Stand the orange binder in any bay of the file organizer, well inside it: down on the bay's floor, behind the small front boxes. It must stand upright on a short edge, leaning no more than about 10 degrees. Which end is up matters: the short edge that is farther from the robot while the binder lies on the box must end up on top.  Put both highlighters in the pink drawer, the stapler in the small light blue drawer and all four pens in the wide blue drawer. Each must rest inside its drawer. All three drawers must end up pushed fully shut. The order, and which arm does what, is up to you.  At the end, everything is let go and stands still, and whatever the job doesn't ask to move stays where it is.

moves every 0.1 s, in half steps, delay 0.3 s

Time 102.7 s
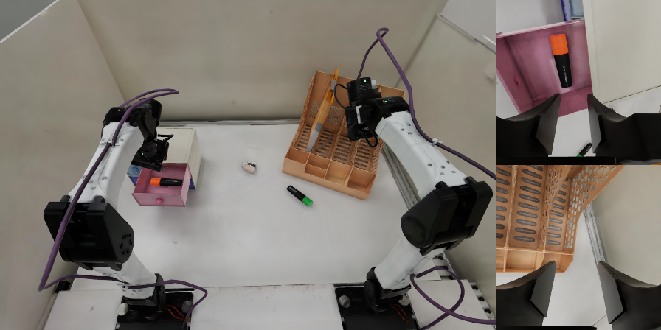C552 R594636389551562559585453476054 L430648369471591530524477594038

L608488527498616506500
L608488527502616506500
L608492529505616508500
L610494529509616507500
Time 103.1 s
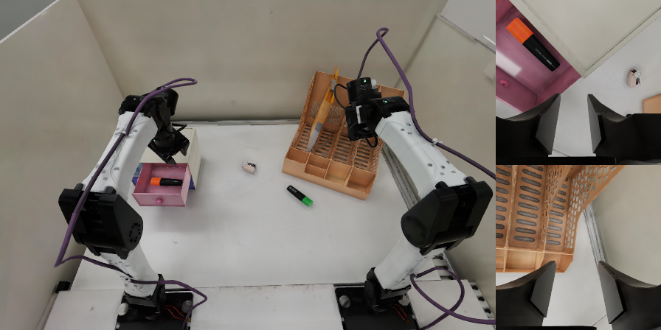C552 R594636389551562559585453476054 L445646375485592536570484570038

L612498528511616507500
L614500530515616507500
L616502532518616505500
L620504532520616505500
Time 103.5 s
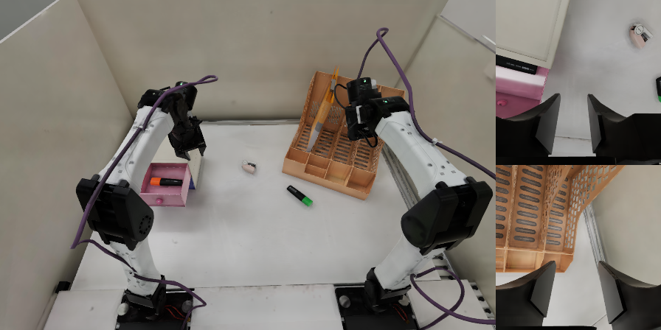C552 R594636389551562559585453476054 L459646378500592538596490525038

L624508530522616502500
L626512530524616500500
L632516525526616500500
L634520523526616498500
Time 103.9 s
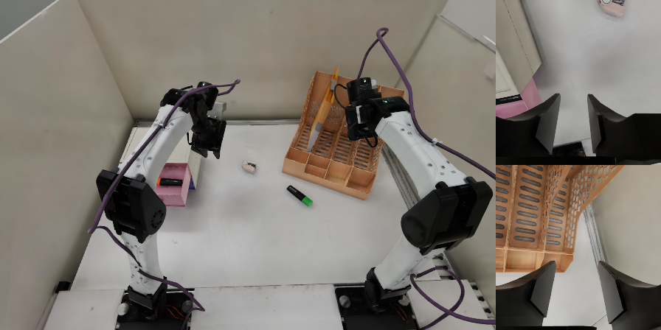C552 R594636389551562559585453476054 L474649380514592537596497472038

L638522519528612496500
L641526514526608492500
L627526507521592491500
L617522504519578489500
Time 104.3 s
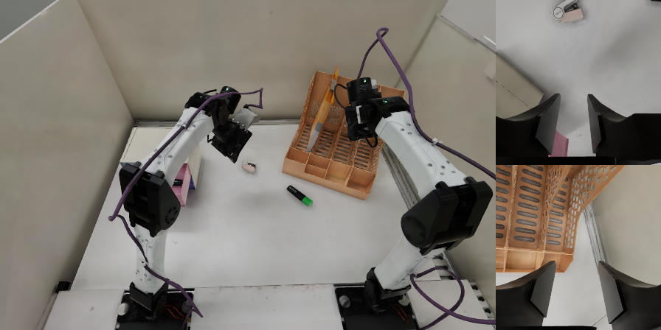C552 R594636389551562559585453476054 L490654381527591531568504427038

L602516503517568487500
L594508502519564485500
L608512501523576482500
L626522493527592482500
